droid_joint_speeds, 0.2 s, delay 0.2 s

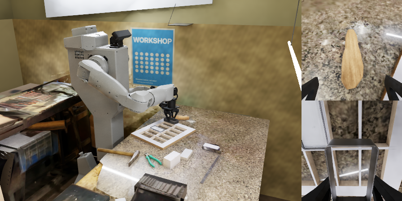R joints -74 -21 94 100 19 -15 88, 467 85 93, 2 -8 -100, 40 91 -6, 51. L joints -29 16 3 -138 41 53 -39, 404 295 91, 74 16 -65, 21 -98 0, 90. Torso joints -151. Base. Head -6 50. Camera 986 -1587 873, -35 87 -34, 93 38 0

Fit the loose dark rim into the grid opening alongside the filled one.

[0.01, 0.02, 0.04, 0.11, 0.05, -0.14, 0.00, 0.49, 0.00, 0.00, 0.00, 0.00, 0.00, 0.00, 0.00, 0.01, 0.000, 0.000, 0.000, 0.00, 0.00, 0.00]
